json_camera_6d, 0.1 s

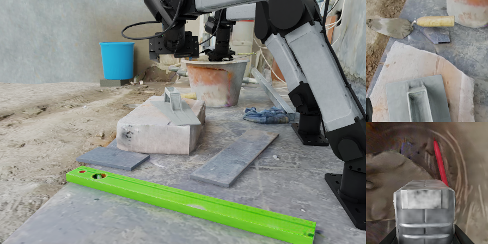R 158 -216 1397, -2 84 54, 79 -31 52, 37. L -26 -192 968, -2 28 96, 100 -5 3, 92. Camera 305, 0 -96 -27
{"right": {"position": [0.158, -0.216, 1.397], "rotation": [-0.608, -0.441, 0.660, 0.793, -0.314, 0.521], "gripper": 0.037}, "left": {"position": [-0.026, -0.192, 0.968], "rotation": [-0.053, -0.958, 0.281, 0.998, -0.047, 0.031], "gripper": 0.092}}

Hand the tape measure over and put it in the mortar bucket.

{"right": {"position": [0.178, -0.195, 1.420], "rotation": [-0.625, -0.382, 0.681, 0.776, -0.396, 0.490], "gripper": 0.000}, "left": {"position": [-0.023, -0.168, 0.961], "rotation": [-0.090, -0.926, 0.368, 0.995, -0.068, 0.072], "gripper": 0.092}}
